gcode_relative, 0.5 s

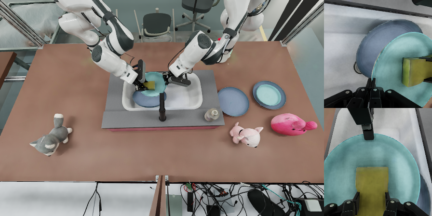R 412 -88 224, -6 49 -87, 100 3 -5, 44. L 398 41 227, 2 -43 -90, 1 -90 43, 4. Camera 826 24 937, -34 -2 -94, 0 100 -2

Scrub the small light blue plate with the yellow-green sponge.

T1 G91 G1 X-33.0 Y-4.9 Z-0.7 A0.3 B0.1 C-0.1 S4.7
T2 G91 G1 X0.3 Y0.3 Z-0.6 A0.0 B0.0 C0.0 S0.2
